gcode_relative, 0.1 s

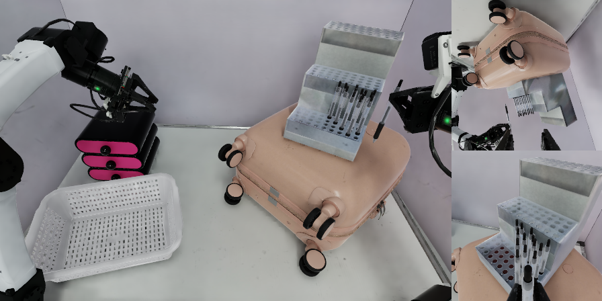R 274 -308 441, 93 24 -27, 25 -97 2, 8. L 387 198 341, 15 -82 -56, 97 2 23, 22. Camera -176 8 685, 76 1 -65, 3 -100 2

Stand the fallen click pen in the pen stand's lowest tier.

T1 G91 G1 X4.4 Y1.1 Z-2.6 A0.0 B0.2 C0.0 S0.0
T2 G91 G1 X0.0 Y0.0 Z0.0 A0.0 B0.0 C0.0 S23.1
